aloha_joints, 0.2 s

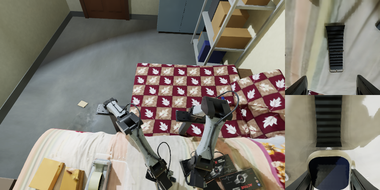R joints 41 148 116 -61 0 -35, 352 35 47, -4 -3 -100, 97 -23 -3, 44. L joints -9 110 66 -49 -1 -26, 315 237 104, -4 2 -100, 31 -95 -4, 56. Camera 448 -17 1025, -55 -5 -84, -9 100 0
[-0.148, 1.924, 1.155, -0.847, -0.020, -0.462, 0.57, 0.724, 2.583, 2.031, -1.065, -0.008, -0.607, 0.44]

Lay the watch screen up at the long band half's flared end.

[-0.148, 1.924, 1.155, -0.847, -0.020, -0.462, 0.55, 0.724, 2.587, 1.971, -1.012, -0.010, -0.598, 0.30]
